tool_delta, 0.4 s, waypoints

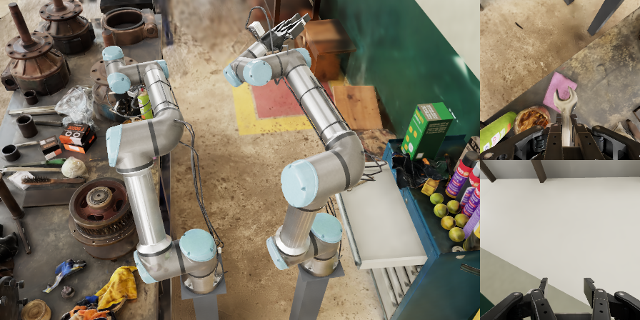R 207 735 1322, 75 -37 54, 38 -43 -82, 56. L -474 1229 1395, 0 100 0, -51 0 -86, 14. Camera 2138, 0 73 68, 100 0 0

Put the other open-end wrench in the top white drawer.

R500500500 L623331513500500542486
